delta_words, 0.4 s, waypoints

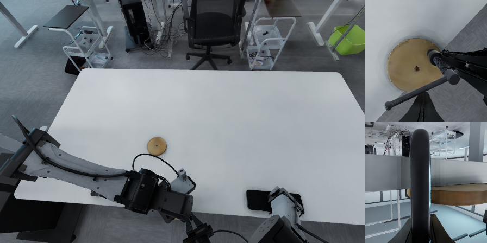R -7 690 14, -40 33 86, -90 2 -43, 13. L -56 621 43, 24 97 -2, 65 -17 -74, 0. Camera 723, -4 86 51, 100 4 0

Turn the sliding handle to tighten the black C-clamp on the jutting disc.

R right 0 close 13 L right 39 down 3 away 36 cw 2 tipleft 1
